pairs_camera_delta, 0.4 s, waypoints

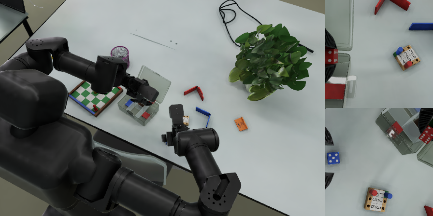R 37 120 1267, -16 6 99, 98 -10 17, 38. L -52 -37 1346, 41 32 86, -51 86 -8, 21. Camera 1236, 0 -51 -86

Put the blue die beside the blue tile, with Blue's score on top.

R: position x=+1 y=+29 z=-4 rotation rx=+2.8 ry=+0.2 rz=-8.5 grip=+1 | L: position x=+0 y=+7 z=+3 rotation rx=-0.6 ry=-4.0 rz=+5.0 grip=-10
